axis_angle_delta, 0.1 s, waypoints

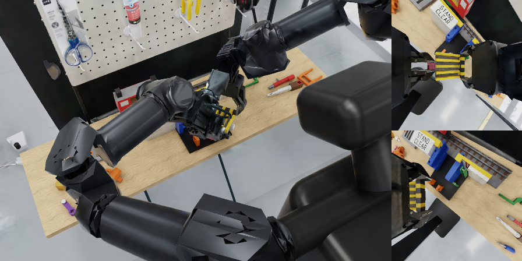R 466 -41 242, -13 10 -99, -76 -65 4, 78. L 392 45 258, 20 -29 -93, -76 -65 4, 20. Camera -75 335 1080, 50 -26 -83, -45 -89 0

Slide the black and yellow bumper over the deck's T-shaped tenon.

right position: -0.1 0.0 -0.1; rotation: 0.96 0.26 0.04 0.2; gripper: 9.2
left position: 0.0 0.0 0.0; rotation: -0.86 0.09 0.51 0.2; gripper: 0.0
